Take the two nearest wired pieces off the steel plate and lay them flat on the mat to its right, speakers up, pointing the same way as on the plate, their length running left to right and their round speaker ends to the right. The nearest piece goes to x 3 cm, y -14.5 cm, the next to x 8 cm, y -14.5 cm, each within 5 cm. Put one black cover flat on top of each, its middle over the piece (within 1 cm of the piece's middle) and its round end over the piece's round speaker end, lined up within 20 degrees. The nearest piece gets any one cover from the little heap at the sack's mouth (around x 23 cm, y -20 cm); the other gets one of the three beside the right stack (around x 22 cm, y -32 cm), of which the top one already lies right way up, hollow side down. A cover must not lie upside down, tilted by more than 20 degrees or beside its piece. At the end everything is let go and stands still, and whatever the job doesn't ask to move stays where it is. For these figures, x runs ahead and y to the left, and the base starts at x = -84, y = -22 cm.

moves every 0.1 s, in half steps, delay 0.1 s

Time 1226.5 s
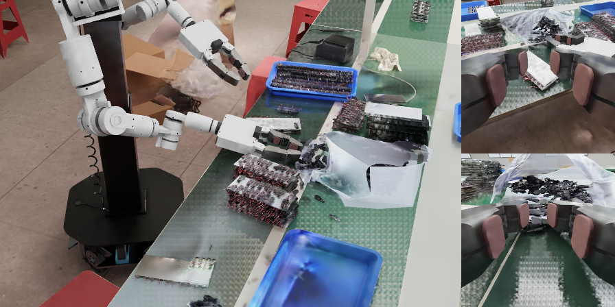C534 R556776663595522480478503402038e393725633 L508739730566546441432504427046e379726843 E500528

hold
hold
hold
hold
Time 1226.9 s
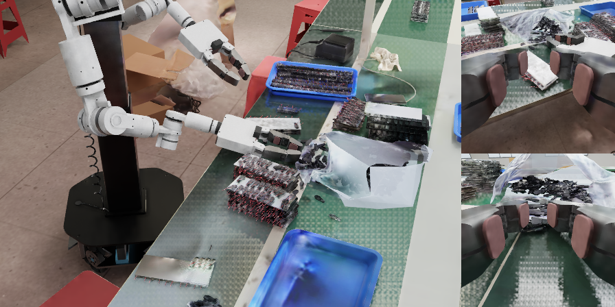C534 R556776663595522480478503402038e393725633 L508739730566546441432504427047e379726843 E500528

hold
hold
hold
hold
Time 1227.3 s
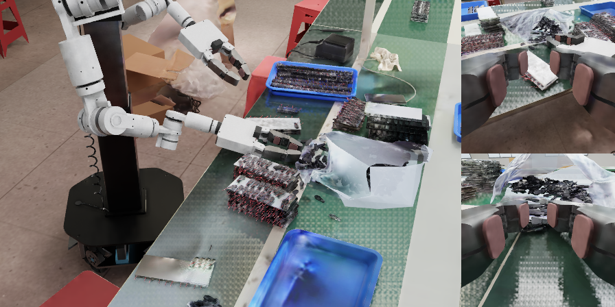C534 R556776663595522480478503402038e393725633 L508739730566546441432504427046e379726843 E500528

hold
hold
hold
hold
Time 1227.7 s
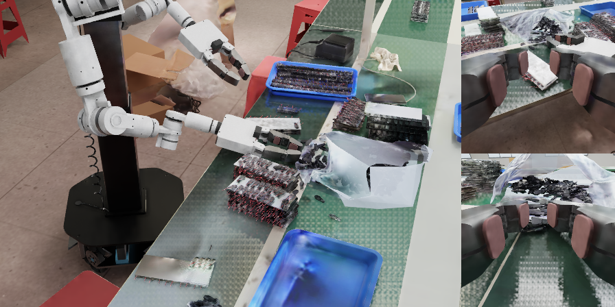C534 R556776663595522480478503402038e393725633 L508739730566546441432504427045e379726843 E500528

hold
hold
hold
hold
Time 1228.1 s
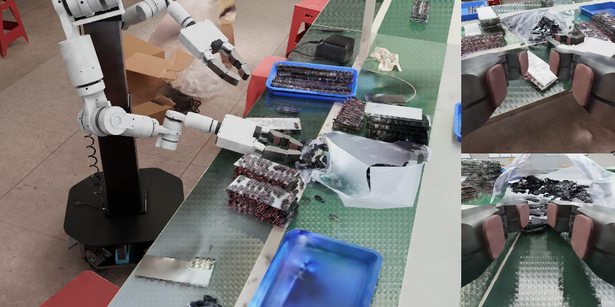C534 R556776663595522480478503402038e393725633 L508739730566546441432504427045e379726843 E500528

hold
hold
hold
hold
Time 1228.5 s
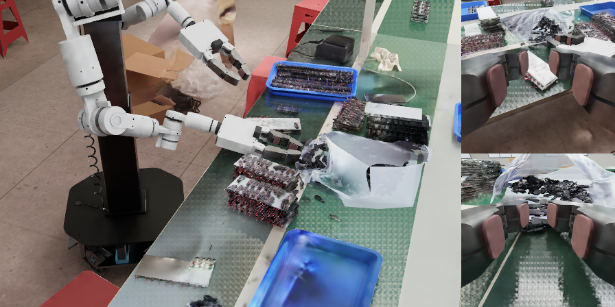C534 R556776663595522480478503402038e393725633 L508739730566546441432504427045e379726843 E500528

hold
hold
hold
hold
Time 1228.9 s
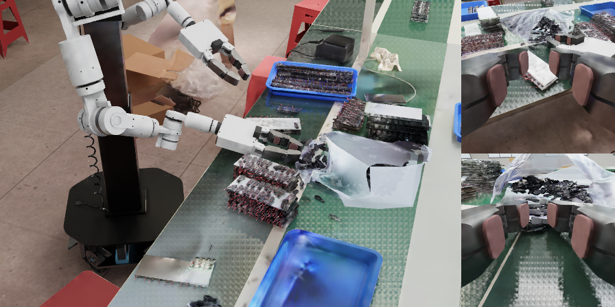C534 R556776663595522480478503402038e393725633 L508739730566546441432504427045e379726843 E500528

hold
hold
hold
hold
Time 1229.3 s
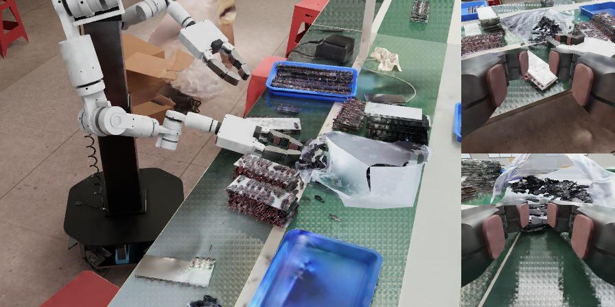C534 R556776663595522480478503402038e393725633 L508739730566546441432504427045e379726843 E500528

hold
hold
hold
hold
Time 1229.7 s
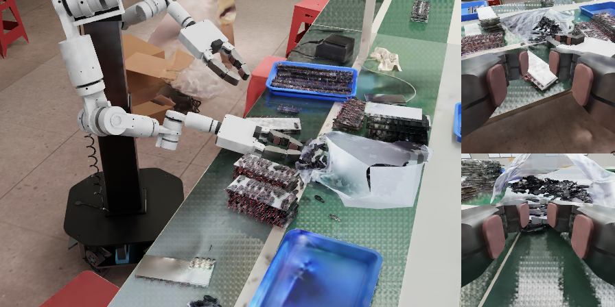C534 R556776663595522480478503402038e393725633 L508739730566546441432504427046e379726843 E500528

hold
hold
R502500500
R504502501
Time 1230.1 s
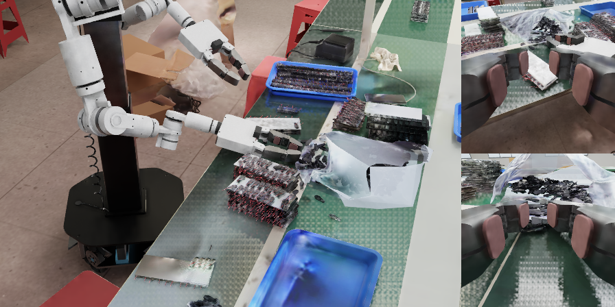C534 R556776663595522480478503402038e393725633 L508739730566546441432504427046e379726843 E500528

R506502501
hold
R500500500
R496500499
